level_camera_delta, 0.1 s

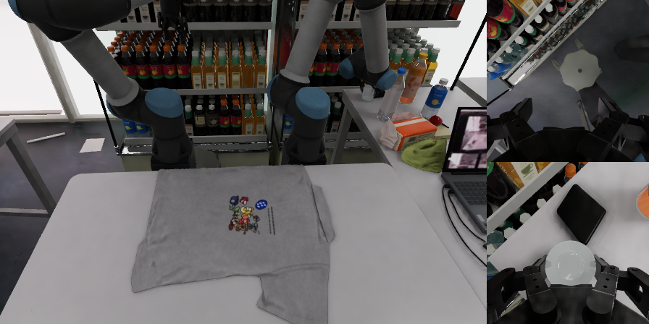R 601 689 1327, 29 91 31, 74 0 -68, 52. L -265 435 1239, 0 100 -4, 78 -3 -63, 85. Camera 738, 1 65 76, 100 -1 0

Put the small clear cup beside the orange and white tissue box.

R500496501500500500482 L500500500
